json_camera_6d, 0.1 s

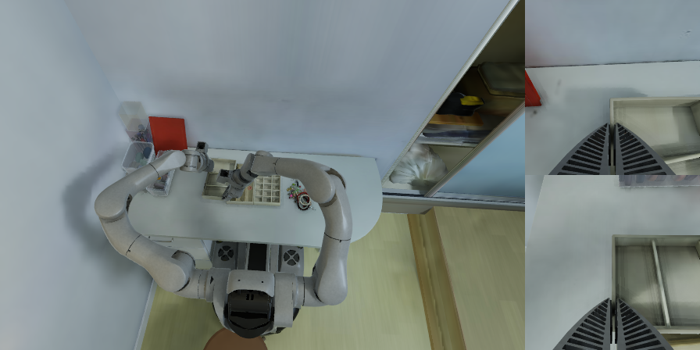R -182 108 1299, -46 44 77, 11 -83 55, 5. L -270 -49 1397, 4 2 100, 99 10 -5, 5. Camera 1220, 1 -55 -84
{"right": {"position": [-0.182, 0.108, 1.299], "rotation": [-0.879, -0.338, -0.336, 0.110, -0.830, 0.547], "gripper": 0.005}, "left": {"position": [-0.270, -0.049, 1.397], "rotation": [0.104, -0.994, 0.019, 0.994, 0.103, -0.046], "gripper": 0.005}}

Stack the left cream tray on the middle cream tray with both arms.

{"right": {"position": [-0.167, 0.108, 1.298], "rotation": [-0.880, -0.332, -0.340, 0.102, -0.831, 0.547], "gripper": 0.000}, "left": {"position": [-0.256, -0.048, 1.398], "rotation": [0.097, -0.995, 0.020, 0.995, 0.096, -0.040], "gripper": 0.000}}
